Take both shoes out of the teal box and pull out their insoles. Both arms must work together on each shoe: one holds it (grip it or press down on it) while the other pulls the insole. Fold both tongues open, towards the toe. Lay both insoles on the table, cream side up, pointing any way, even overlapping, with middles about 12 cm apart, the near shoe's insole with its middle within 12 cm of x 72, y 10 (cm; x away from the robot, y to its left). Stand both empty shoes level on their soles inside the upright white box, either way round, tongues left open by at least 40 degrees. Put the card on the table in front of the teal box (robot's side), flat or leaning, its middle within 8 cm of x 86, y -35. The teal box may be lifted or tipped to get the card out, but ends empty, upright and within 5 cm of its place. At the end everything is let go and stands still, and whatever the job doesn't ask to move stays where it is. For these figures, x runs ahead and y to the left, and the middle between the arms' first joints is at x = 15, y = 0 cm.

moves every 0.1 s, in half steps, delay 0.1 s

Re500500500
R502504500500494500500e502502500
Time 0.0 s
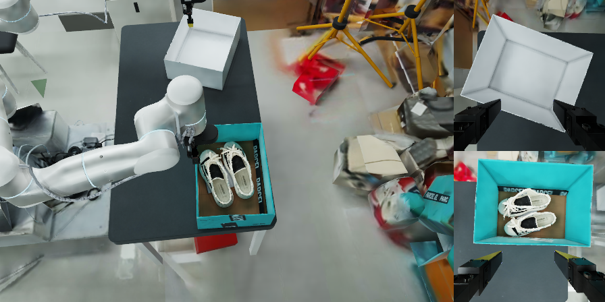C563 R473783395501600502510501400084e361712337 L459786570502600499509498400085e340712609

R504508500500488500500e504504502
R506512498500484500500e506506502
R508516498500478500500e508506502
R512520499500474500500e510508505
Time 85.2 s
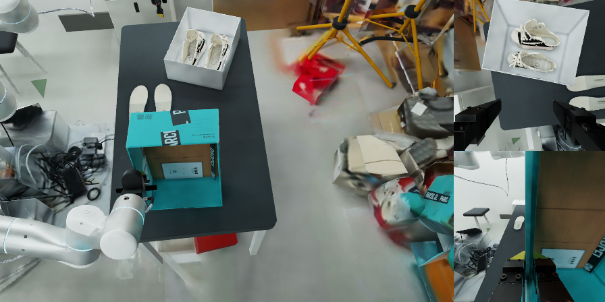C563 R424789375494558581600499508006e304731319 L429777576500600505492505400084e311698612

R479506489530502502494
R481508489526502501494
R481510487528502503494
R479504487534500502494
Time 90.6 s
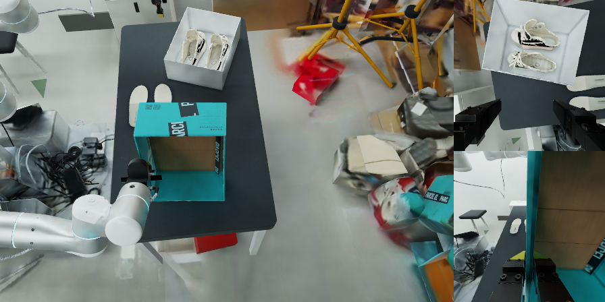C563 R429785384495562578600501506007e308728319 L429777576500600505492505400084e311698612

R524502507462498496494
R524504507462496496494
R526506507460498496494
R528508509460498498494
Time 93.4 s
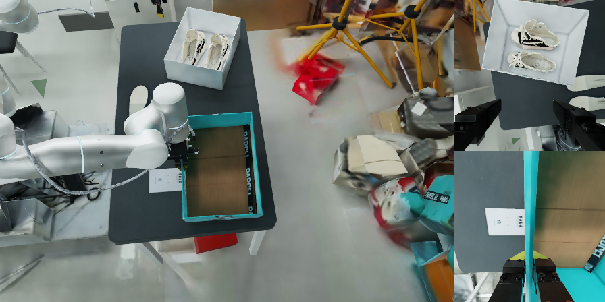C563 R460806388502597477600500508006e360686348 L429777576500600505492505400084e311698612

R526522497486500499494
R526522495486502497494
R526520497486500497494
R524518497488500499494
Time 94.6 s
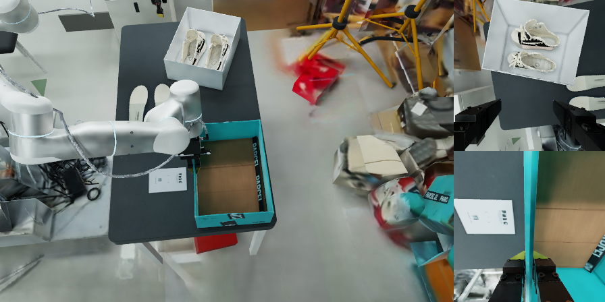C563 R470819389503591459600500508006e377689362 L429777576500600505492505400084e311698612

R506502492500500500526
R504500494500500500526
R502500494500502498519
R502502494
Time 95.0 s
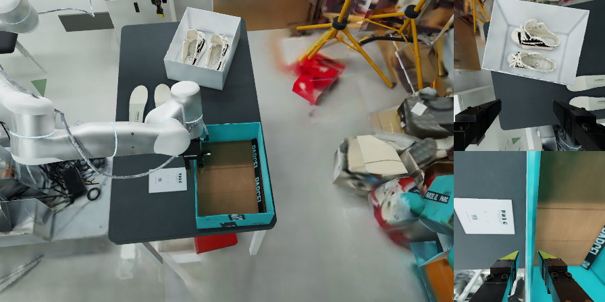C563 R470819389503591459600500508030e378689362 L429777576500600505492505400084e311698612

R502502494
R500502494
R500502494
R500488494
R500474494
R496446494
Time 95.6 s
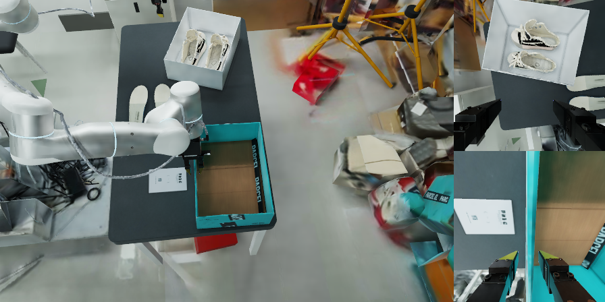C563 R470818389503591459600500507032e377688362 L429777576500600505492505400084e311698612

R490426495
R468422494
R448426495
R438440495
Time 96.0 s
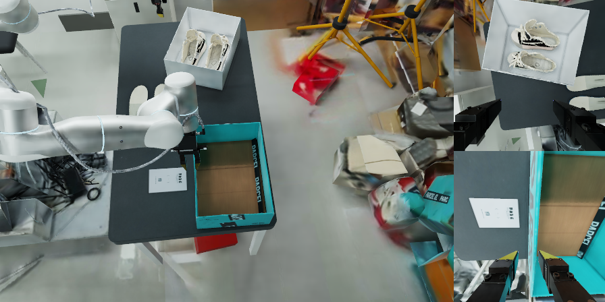C563 R466805388503591459600500507032e370681360 L429777576500600505492505400084e311698612

R440448495
R464472496
R488490497
hold
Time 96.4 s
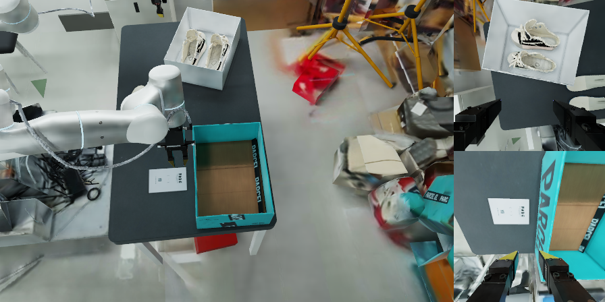C563 R457797388504591459600499507032e361674357 L429777576500600505492505400084e311698612

hold
hold
hold
hold
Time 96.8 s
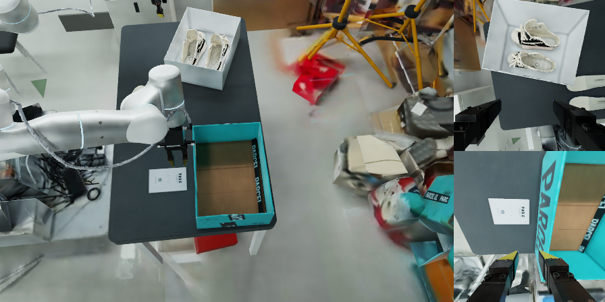C563 R457797388504591459600499507032e361674357 L429777576500600505492505400084e311698612

hold
hold
hold
hold
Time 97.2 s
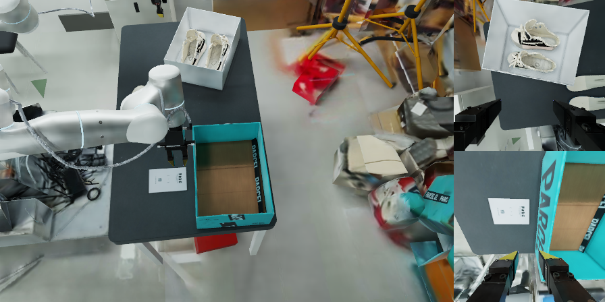C563 R457797388504591459600499507032e361674357 L429777576500600505492505400084e311698612

hold
hold
hold
hold
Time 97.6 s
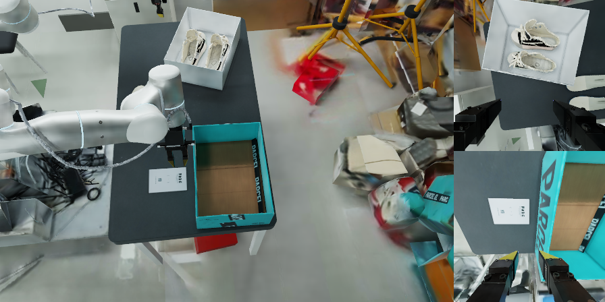C563 R457797388504591459600499507032e361674357 L429777576500600505492505400084e311698612

done
